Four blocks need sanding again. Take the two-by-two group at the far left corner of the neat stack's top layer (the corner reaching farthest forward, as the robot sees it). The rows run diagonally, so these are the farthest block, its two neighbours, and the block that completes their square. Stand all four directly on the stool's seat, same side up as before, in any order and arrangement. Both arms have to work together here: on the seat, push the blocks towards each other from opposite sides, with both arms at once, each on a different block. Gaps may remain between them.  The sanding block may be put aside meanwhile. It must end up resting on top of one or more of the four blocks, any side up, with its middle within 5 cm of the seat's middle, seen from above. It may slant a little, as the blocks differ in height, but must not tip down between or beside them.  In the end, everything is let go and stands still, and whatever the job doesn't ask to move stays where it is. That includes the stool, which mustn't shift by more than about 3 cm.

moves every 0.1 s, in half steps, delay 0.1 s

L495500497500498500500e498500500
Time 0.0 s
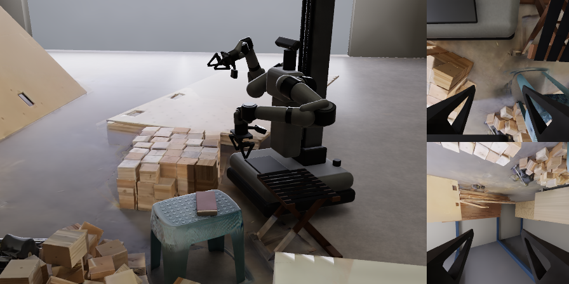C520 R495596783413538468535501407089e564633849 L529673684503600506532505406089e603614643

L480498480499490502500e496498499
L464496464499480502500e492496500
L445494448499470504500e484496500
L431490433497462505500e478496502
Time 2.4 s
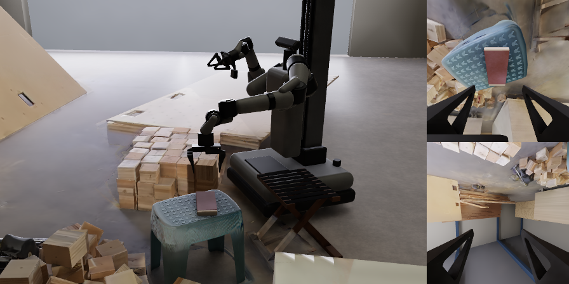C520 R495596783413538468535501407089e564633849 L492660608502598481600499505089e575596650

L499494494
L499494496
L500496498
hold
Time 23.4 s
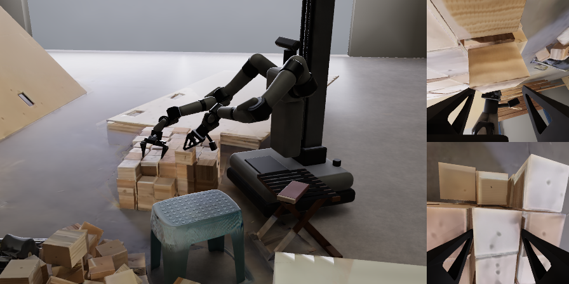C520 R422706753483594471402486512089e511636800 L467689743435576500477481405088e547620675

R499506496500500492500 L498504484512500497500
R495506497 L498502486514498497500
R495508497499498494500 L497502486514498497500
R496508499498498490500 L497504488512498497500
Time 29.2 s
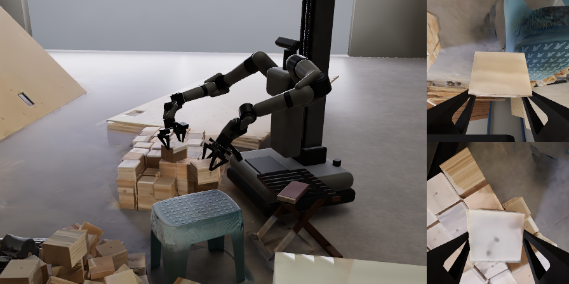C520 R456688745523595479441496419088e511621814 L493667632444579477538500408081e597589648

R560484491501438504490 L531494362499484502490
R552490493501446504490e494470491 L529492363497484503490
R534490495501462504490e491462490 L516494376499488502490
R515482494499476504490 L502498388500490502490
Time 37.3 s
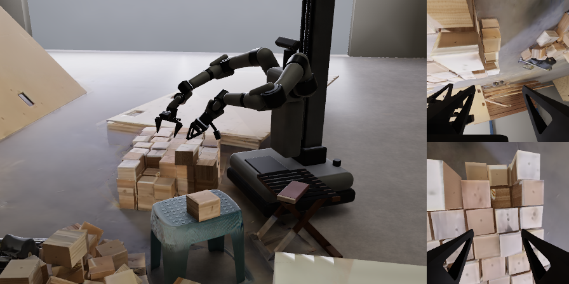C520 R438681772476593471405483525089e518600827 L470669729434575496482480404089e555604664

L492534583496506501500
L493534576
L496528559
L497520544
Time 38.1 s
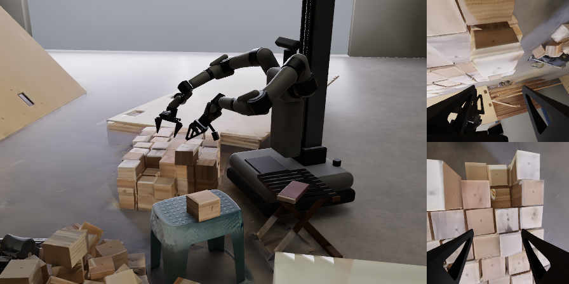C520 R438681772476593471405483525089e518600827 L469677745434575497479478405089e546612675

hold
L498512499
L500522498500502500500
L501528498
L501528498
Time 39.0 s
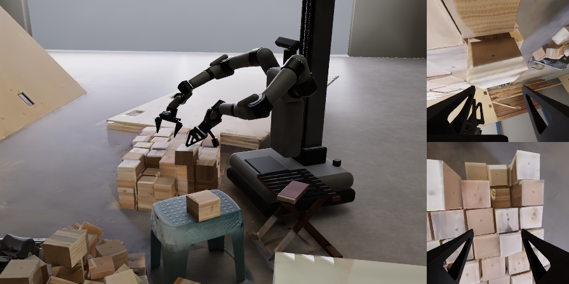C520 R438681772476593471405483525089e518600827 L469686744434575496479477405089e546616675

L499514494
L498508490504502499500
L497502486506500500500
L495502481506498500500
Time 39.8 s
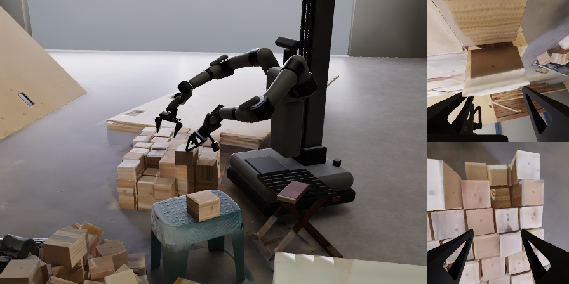C520 R438681772476593471405483525089e518600827 L469689742436577504477487404089e548618673

L498504490512498499500
L498508490510498499500
L496510491506498499500
L496512493504500499500
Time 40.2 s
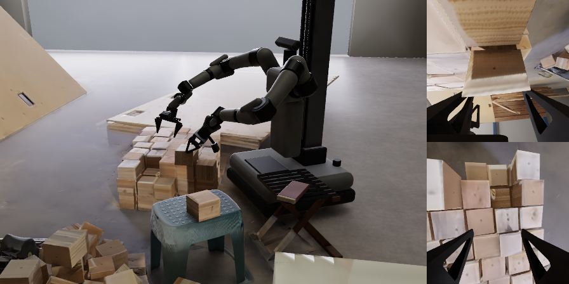C520 R438681772476593471405483525089e518600827 L470691742437577510477494403089e550619671

L497506495
L497502495
L497500495
L497500495
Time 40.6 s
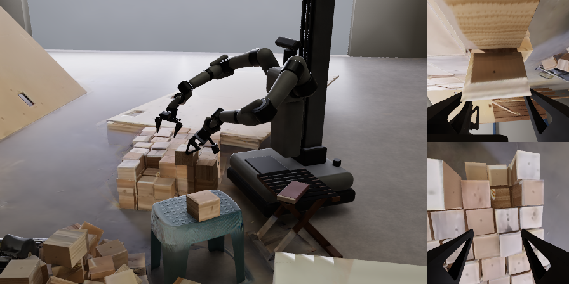C520 R438681772476593471405483525089e518600827 L469692742437577511477495403089e550620671

L497500497
L497500497
L497500495
L497500497
L497500497
L497500497
L499500496
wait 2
R493502489499502502500 L500504498
R488504476497504505500 L500510498
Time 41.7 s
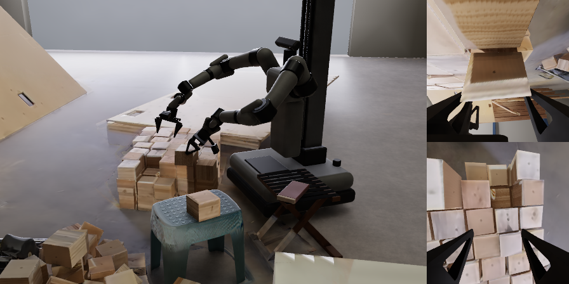C520 R437681772475592471405482525089e518601826 L469692742437577511477495403089e550620671

R476512446490510509500 L500508498
R467518426485514512500 L502506500
R453526398479518516500 L502504501500500500460
R449532381477522516500 L502504501500500500460
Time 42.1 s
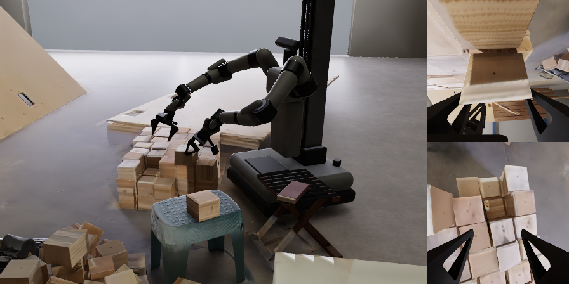C520 R429683759463586466410476537089e514609819 L469692741437577511477495403087e550620671

R445536367476524519500 L502504501500500498460
R448536361474522519500 L502502501500500498460
R452538378475518517500 L504490501500500498460
R455538396481514515500 L502478501
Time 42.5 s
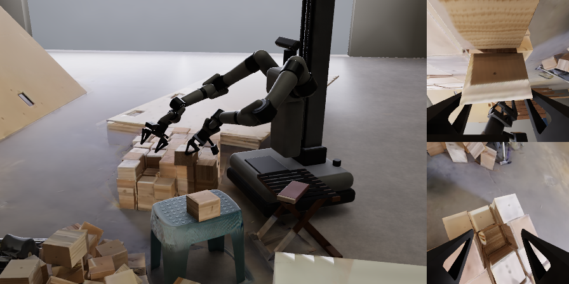C520 R417689736446574461422473556089e509624802 L469692741437577511477495403087e550619671

R462550440490508509500 L504454499
R468560465493502506500 L501428498
R480552485 L501418473503494503490
R488540495 L508426444503490503490
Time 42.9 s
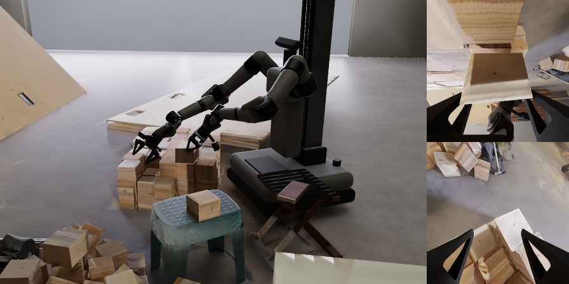C520 R409700730440569461427471562089e508630787 L470683739438578510479496402087e553615667

R496516491 L522450399501482498490
R500500485 L522452377502478500490
R499492490 L521448371502476501490
R498492492 L523448372504476501490
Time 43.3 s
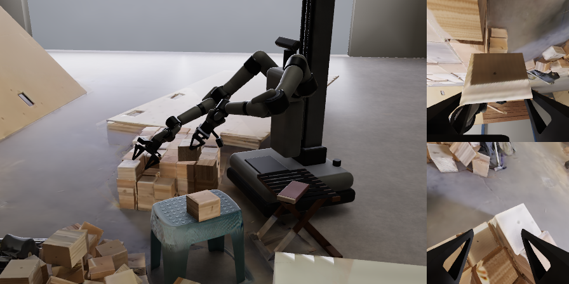C520 R409703730440570461427472562089e508631783 L475677716439579501494496400087e564605658

R497492495 L524448376506476500490
R497494495 L522448377504478501490
R497494497 L522452375502478501490
R499494496 L522456375502478501490
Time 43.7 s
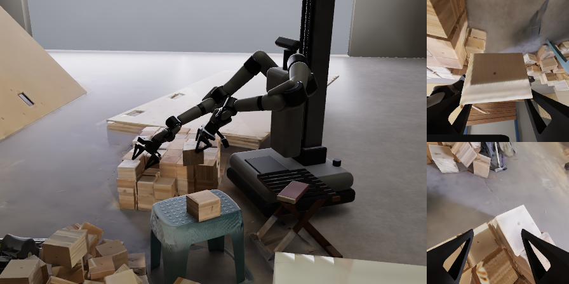C520 R409702729440569460426472561089e508631783 L480670690441580492511498401087e578596651

L522462375502478501490
L519468373500478502490
L516476368498476500490
L515480366498476500490
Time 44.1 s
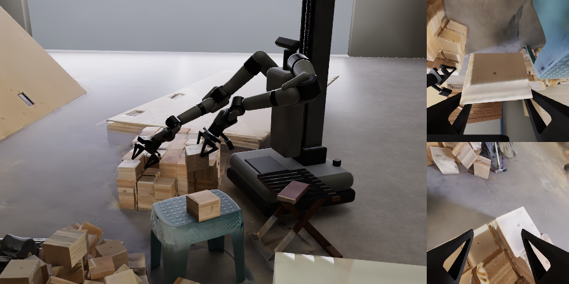C520 R409702728440569459426472561089e508631783 L485666664443580482527498404087e589590649

L512484371497478503490
L511490371497478505490
L511498371497478503490
L510498369495478503490
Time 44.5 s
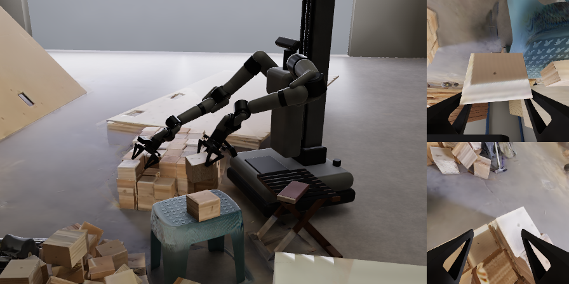C520 R409702728440569459426472561089e508631783 L488666637446579471543496410087e592589649

L497494383497484503490
L486496396499488502490
L469498419
L454500448
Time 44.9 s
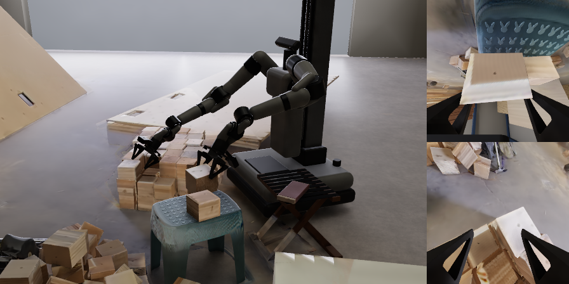C520 R409702728440569459426472561089e508631783 L488666612450578462554493416087e590592648

L456500474503506503490
L465496484
L478494502
L482490509
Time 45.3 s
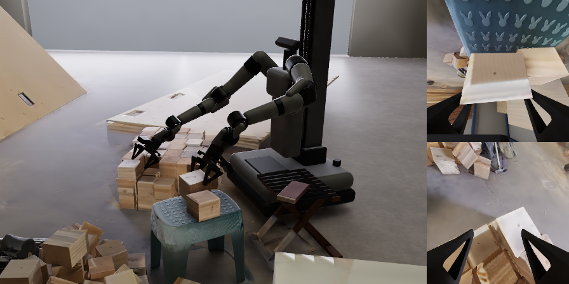C520 R409702728440569459426472561089e508631783 L483668605449578463553494415087e584596648

L486490512
L486488512
L488488511
L488486511
L489488507
L491490506
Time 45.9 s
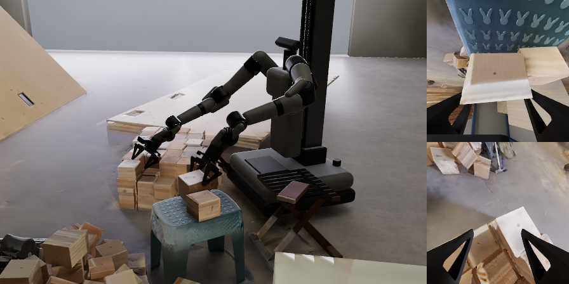C520 R409702728440569459426472561089e508631783 L483667606449578464552495415087e583596648

L495494503
hold
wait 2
R498510499 L494508500
R498522499 L489516497
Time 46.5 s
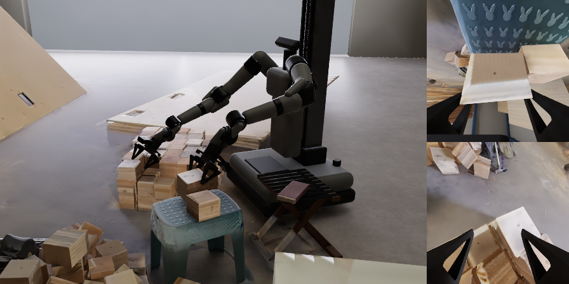C520 R408702729440569460426472562089e508631782 L482667607448577464552495415087e582597648

R501534496 L487524497
R505536486 L494532493
R507536486 L499530494
R510540489 L501526496
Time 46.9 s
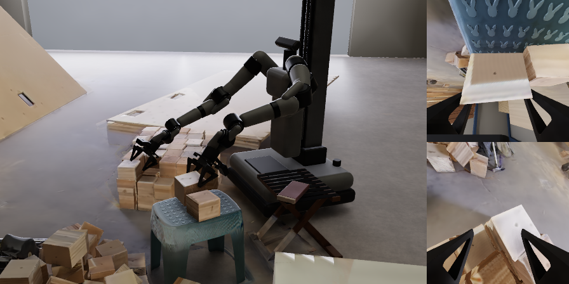C520 R406706730438568460427470562089e509632777 L480671606448577464551495414087e580599649

R510532491 L500522498
R514532490 L501518496
R516530492 L501510496
R520528491500498494500 L501506496
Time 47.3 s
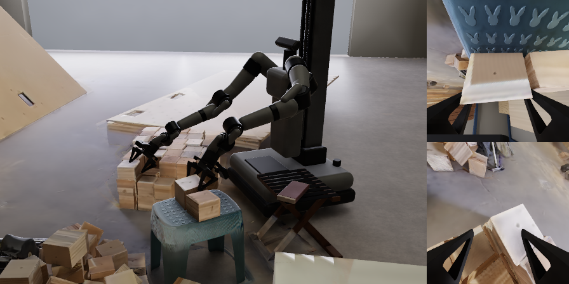C520 R404707730437567460428469562089e510635774 L480673607448578465551495414087e579601649

R519526493500498494500 L499504496
R519526493500498494500 L501504496
R523526494502498491500 L501504496
R530526495502496491500 L501504496
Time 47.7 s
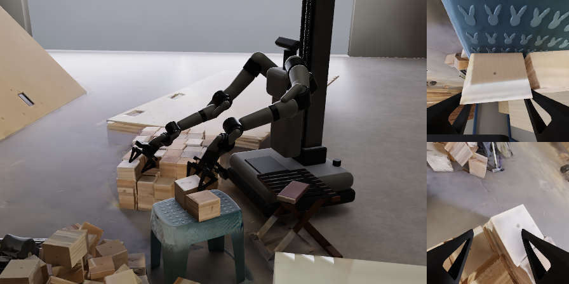C520 R405707729437567460427469562090e510634775 L480674607448578465551495414087e579601649

R533526500502496491500 L501502496
R532526511504498491500
R535526514504498491500
R536526513506498490500
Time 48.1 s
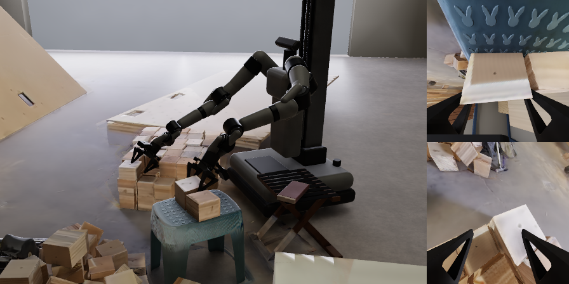C520 R409707728440568458425470559090e508631778 L480674606448578464552495414087e579601649

R537528517506496490500e504510547
R540528519506496490500e506518554
R542530520506496492500
R540528521510496491500
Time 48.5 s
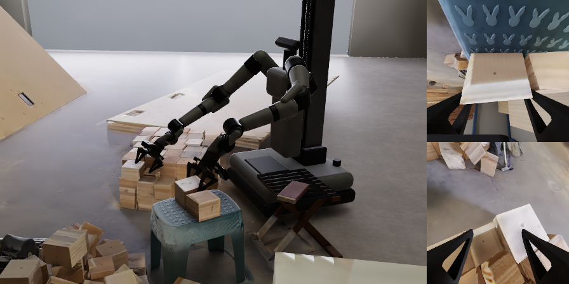C520 R415707727443570457422471556090e508630784 L480674606448578464552495414087e579601649

R540528519510496489500
R538526519510496489500
R529510517508498492500
R520494515506500492500
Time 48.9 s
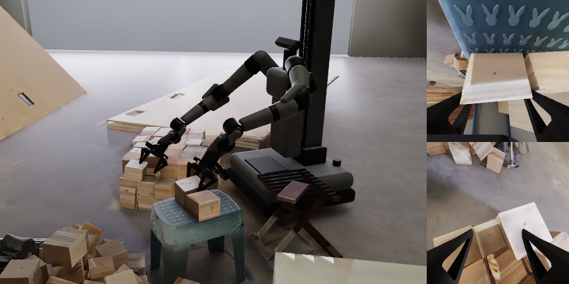C520 R420707727448574457419473552090e508629789 L480674606448578464552495414087e579601649

R499480513503502497500
R482466509
R462472504499504504500
R447484501497506505500
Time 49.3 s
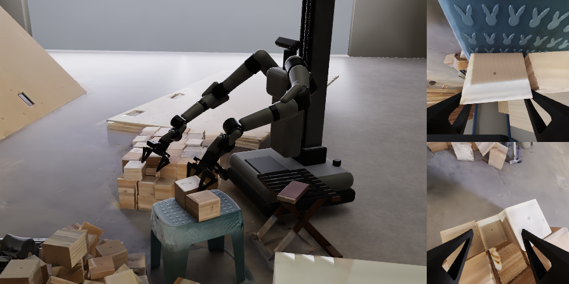C520 R420705729449576460419474553090e508628789 L480674606448578464552495414087e579601649

R450496498497504505500
R466496482495500503500
R482490478
R494490483
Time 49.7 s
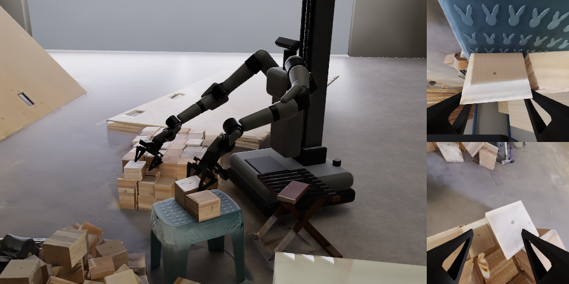C520 R412706730447574460421474556090e507627782 L480674606448578464552495414087e579601649

R498492492
R497492495
R497492495
R495492497
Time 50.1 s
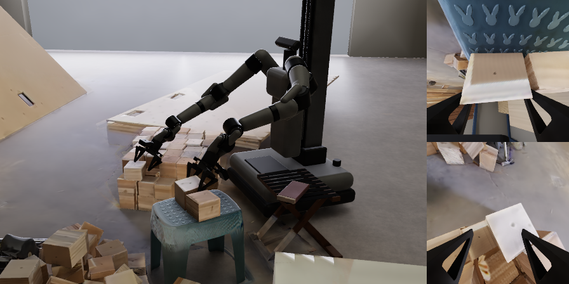C520 R412705730447574460421474556090e507627781 L480674606448578464552495414087e579601649

R498494499
R499496496
hold
hold
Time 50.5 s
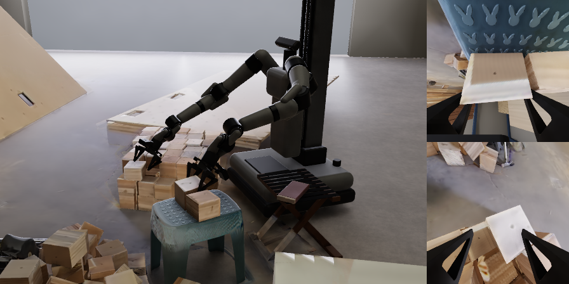C520 R411705729446574459421473555090e507626780 L480674606448578464552495414087e579601649

hold
R493502496499504502500 L500500500500500500514
R487506491495508505500
R488514485493510506500
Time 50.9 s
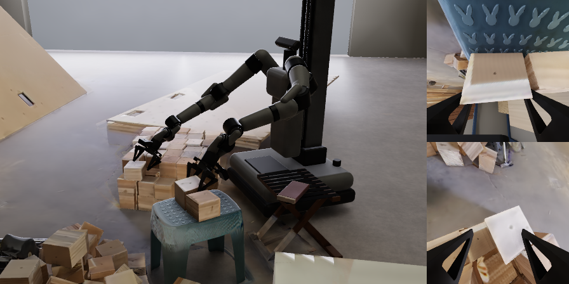C520 R409703729443572460423472557090e507627778 L480674606448578464552495414088e579601649

R492522484493508506500
R502536491 L508496506
R507542496 L511490510
R508538500 L514466513
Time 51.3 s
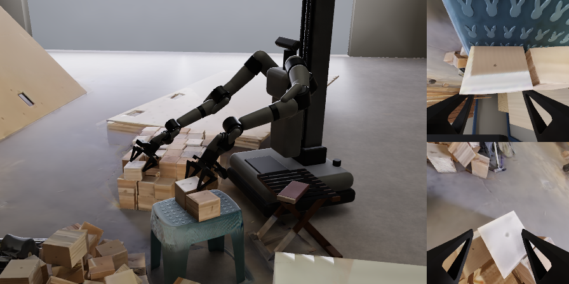C520 R406707728439569460427470561090e509631774 L478671606446576464552496414089e580599649

R507528496 L518454514
R511524495 L538460519
R516524496 L555470523
R514520498 L554486556501504496500
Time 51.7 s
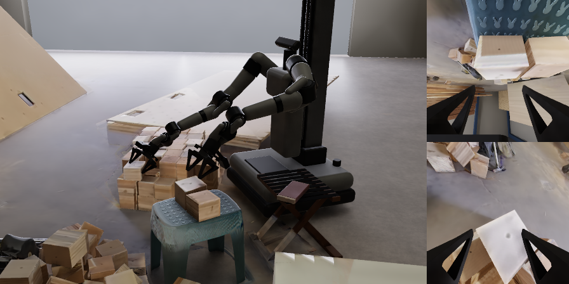C520 R405707728438567460427470561090e510635773 L483662611446576465550496414089e586593648

R514520498 L544492584501508496500
R519520501500498494500 L520500619503514497500
R523520502502496491500 L503506631505518497500
R529520509504496491500 L495510635505520497500
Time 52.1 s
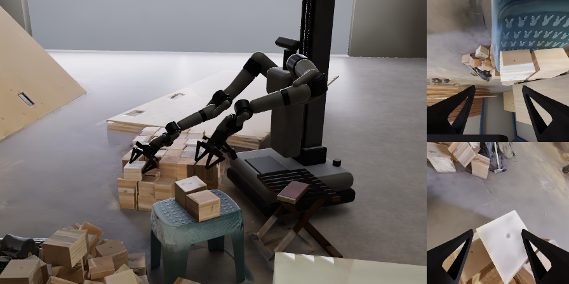C520 R407707726439568459426470560090e509633774 L486660633443577471542497409089e593588649

R531522515506496490500 L494512638505520495500
R532522519508494490500 L494514640505520495500
R533524523508494490500 L491512643507522496500
R536522520507492488500 L494512621507518496500
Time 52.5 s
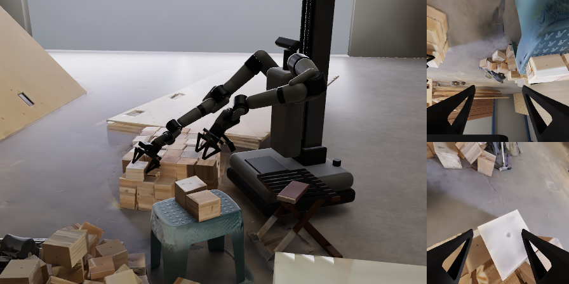C520 R411707727443571458422470555090e508628777 L484661658441579481528498404089e592588649

R536522522509492487500 L497512602505514497500
R535522522511492487500 L500512572503510497500
R531524523513492486500 L503510553503508497500
R529524526513492486500 L504508526
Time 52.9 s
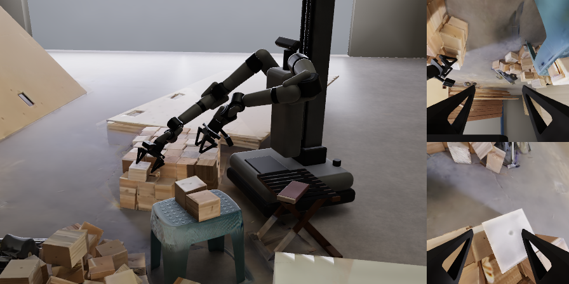C520 R416707726450576458417472548090e507625781 L482662673440579488521500402089e588589650

R531524523513492486500e500502525 L507508513
R531524525513492486500e500504525 L508508508
R531526525514490488500 L508510506
R536528526514490488500 L508510506
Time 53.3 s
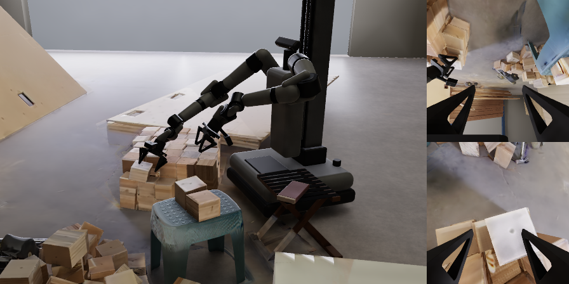C520 R420707727457580459412473540090e507624785 L482661673440579488520500402089e588589650

R539526525514492488500 L508510506
R541526523514494488500 L506506507
R537522517510494491500 L503504505
R539520515510492491500 L503504503
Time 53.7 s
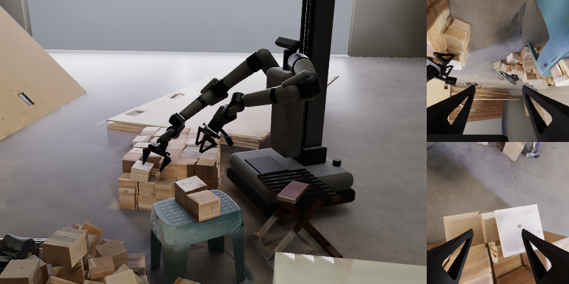C520 R425708729462585463409474532090e507622788 L483662674441580488520501402089e588589650

R539520517510494491500
R535518516510494491500
R531516515508496492500
R522516513504498493500
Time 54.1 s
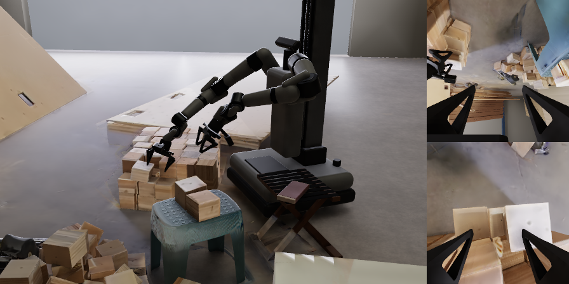C520 R430709730466587465407475526090e507621790 L483662674441580488520501402089e588589650

R515514511503500495500
R511504510
R509494510
R504476507
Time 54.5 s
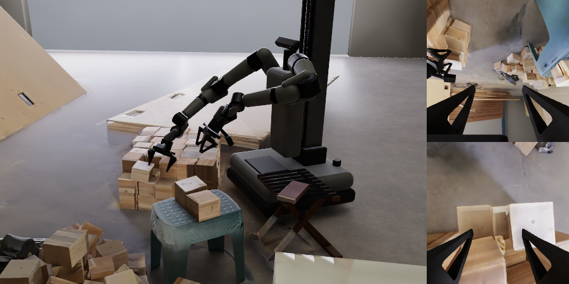C520 R432709730468588466406476526090e507620791 L483662674441580488520501402089e588589650

R499460504
R478458504504498499500
R462466506506496499500
R455484509508494500500
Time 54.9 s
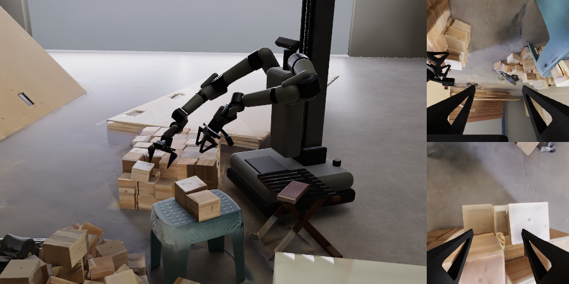C520 R430705732471591469405478524090e507617790 L483662674441580488520501402089e588589650

R456490499506490499500
R465490490504492499500
R475490492504494499500
R489494488
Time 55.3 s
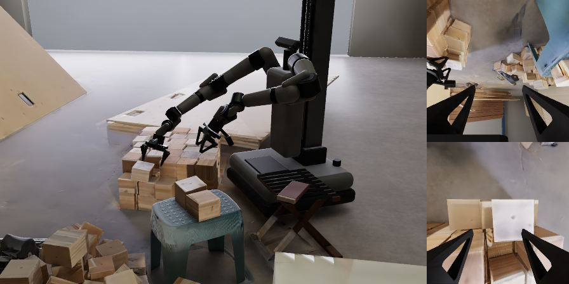C520 R423704733474592471404479519090e506616782 L483662674441580488520501402089e588589650

R494494491
R497494497
R496494499
R496494501
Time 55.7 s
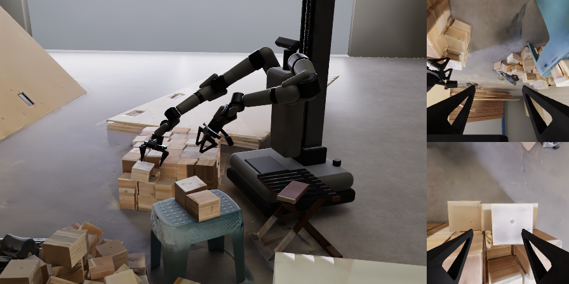C520 R423704732474592471404479518090e506616780 L483662674441580488520501402089e588589650

R496494501
R496494501
R498496499
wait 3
R495498497494506501500
R492498494490512502500
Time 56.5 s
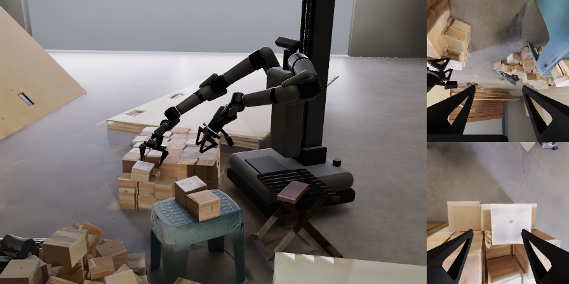C520 R422703732474592470404479519090e506616780 L483662674441580488520501402089e588589650

R487498491482520503500
R486504493478526502500
R484506496476530502500
R483506496476530502500
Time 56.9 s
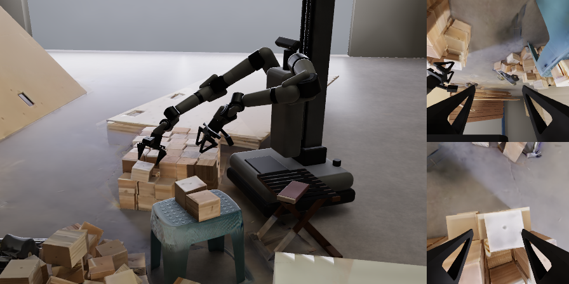C520 R419700728465585461409479537090e506618781 L483662674441580488520501402089e588589650

R482504494475530500500
R483504492475530500500
R484504487474528503500
R487504481474528503500
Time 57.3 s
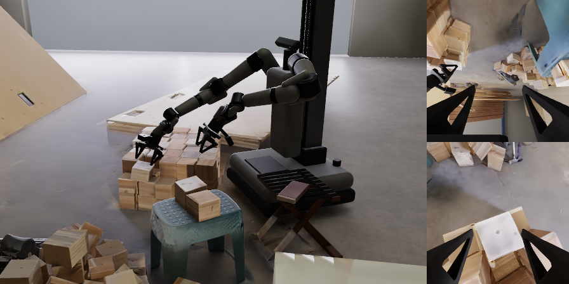C520 R414699728455578456420486558090e506622782 L483662674441580488520501402089e588589650

R487504481473528501500
R486500479472528503500
R484500479472528503500
R486508487475528500500
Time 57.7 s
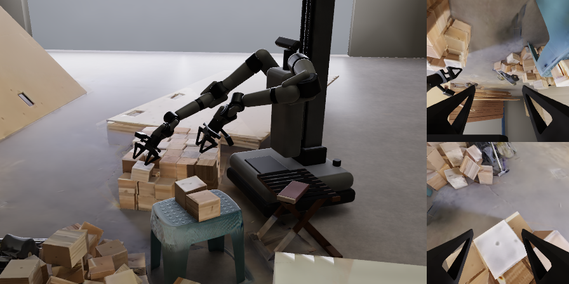C520 R409698725443567452433496574090e507626781 L483662674441580488520501402089e588589650

R490512486480522501500
R495518487484516500500e507522480
R500530494491508498500
R503536497
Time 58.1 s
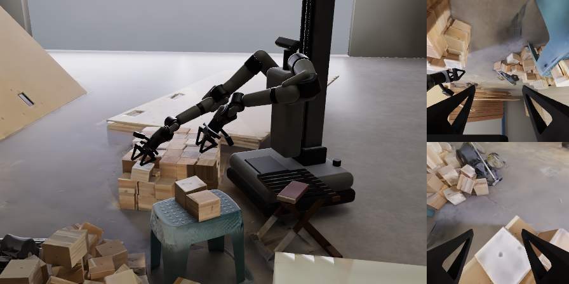C520 R406699724436561453443504582090e508629777 L483662674441580488520501402089e588589650

R504532493
R507524488
R509518487
R508512492
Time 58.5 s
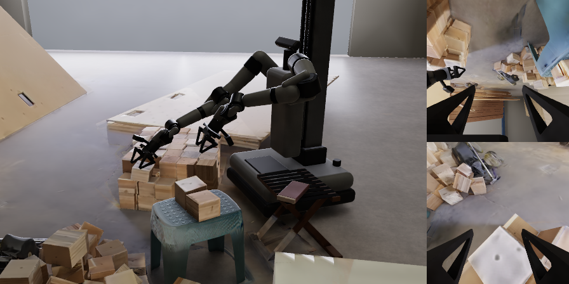C520 R406703724436561453443504582090e508631774 L483662674441580488520501402089e588589650

R507506496
R505506497
R508508498
R514514498
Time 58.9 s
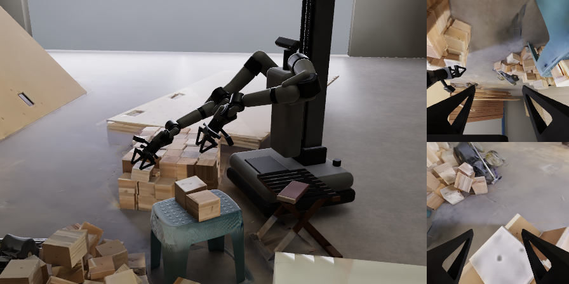C520 R406703723437561452443505582090e509631774 L483662674441580488520501402089e588589650

R518516499
R520518505
R519520510
R520524513
